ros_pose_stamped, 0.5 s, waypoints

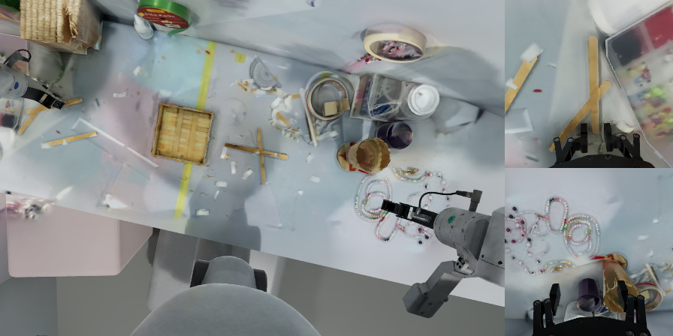R 245 -285 195, -2 -1 -100, 7 100 -2, 70. L 328 463 11, 0 0 -100, 45 89 0, 20. Camera 300 60 848, -5 -8 -100, 20 -98 6
right_pose: {position: {x: 0.2451, y: -0.2852, z: 0.1950}, orientation: {x: -0.035, y: -0.999, z: 0.007, w: 0.007}}
right_gripper: {position: 0.0698}
left_pose: {position: {x: 0.3284, y: 0.4630, z: 0.0114}, orientation: {x: 0.231, y: 0.973, z: -0.001, w: 0.002}}
left_gripper: {position: 0.0200}

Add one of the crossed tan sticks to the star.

right_pose: {position: {x: 0.2449, y: -0.2851, z: 0.1948}, orientation: {x: -0.035, y: -0.999, z: 0.007, w: 0.007}}
right_gripper: {position: 0.0706}
left_pose: {position: {x: 0.3285, y: 0.4632, z: 0.0083}, orientation: {x: 0.232, y: 0.973, z: 0.001, w: 0.002}}
left_gripper: {position: 0.0150}
